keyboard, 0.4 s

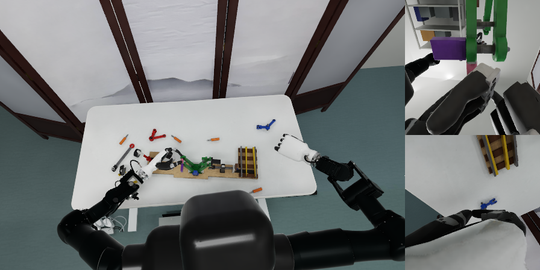R 332 923 421, -1 94 35, -89 -17 43, 0, tips -17 148 181, -14 172 188, -25 143 149, -46 148 144, -68 151 138. L -95 968 398, 97 -25 -5, 5 0 100, 20, tips 44 119 189, 45 181 194, 49 130 149, 69 135 140, 89 138 130. Camera 1143, 0 88 47, 100 0 0

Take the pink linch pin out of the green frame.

L> f10 x3
